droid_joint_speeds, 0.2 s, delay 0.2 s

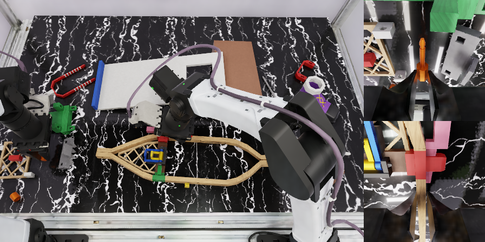R joints 43 121 87 -46 -11 -43, 292 -18 19, 1 25 -97, 100 -6 -1, 13. L joints 8 93 56 -52 0 5, 231 347 40, 1 1 -100, 5 -100 -1, 15. Camera -10 -11 724, 45 -1 -89, 0 -100 1

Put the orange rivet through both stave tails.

[0.00, 0.00, 0.00, 0.00, 0.00, 0.00, 1.00, -0.21, -0.54, -0.22, -0.37, 0.00, -0.17, 1.00]
